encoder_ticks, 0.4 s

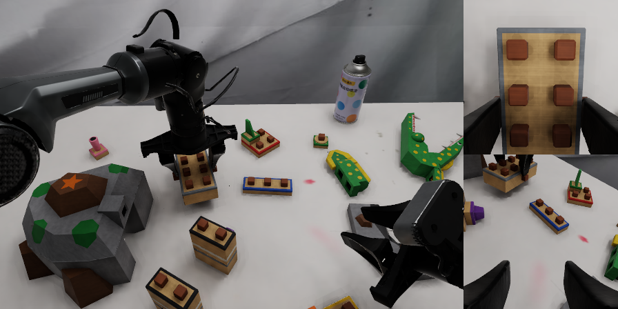R joints -3 82 -11 -55 -48 11, 270 -175 104, 67 57 -48, 70 -70 13, 44. L joints -31 135 -112 6 66 -46, 445 78 63, 17 6 -98, 25 -97 -1, 63. Camera 27 -15 471, 73 4 -68, 0 -100 -5
2019,2980,1928,1428,1506,2175,44,1700,3583,771,2117,2802,1528,63

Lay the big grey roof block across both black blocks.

2019,2980,1928,1428,1506,2175,44,1626,3373,920,2101,2807,1653,51
